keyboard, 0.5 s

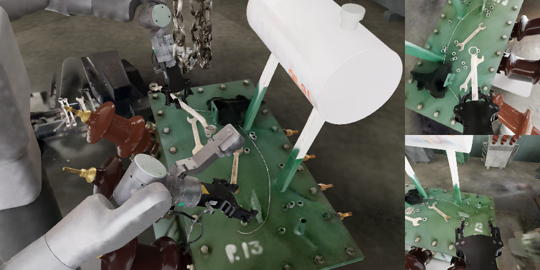R 81 653 544, 73 58 35, 44 -1 -90, 70. L -62 717 968, 27 91 -32, -77 0 -64, 17. Camera 812, 0 66 75, 100 0 0

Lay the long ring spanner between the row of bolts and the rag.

L> d8 r6 w91 q30 x17
